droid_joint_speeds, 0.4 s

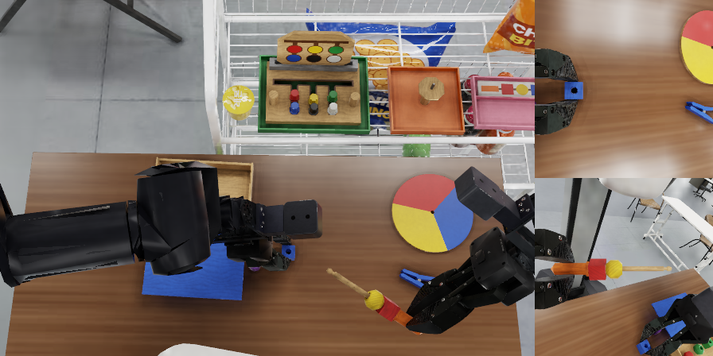R joints -63 -85 75 -126 -58 52 67, 221 -211 212, -39 66 -64, 76 -16 -63, 16. L joints -66 29 -91 -107 42 59 -22, 349 -47 35, -2 -40 -92, -100 6 0, 22. Camera 148 -12 1070, 31 0 -95, -2 -100 0

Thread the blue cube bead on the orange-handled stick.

[0.00, 0.00, 0.00, 0.00, 0.00, 0.00, 0.00, 1.00, -0.14, 0.15, 0.18, -0.23, 0.19, 0.08, -0.13, 1.00]
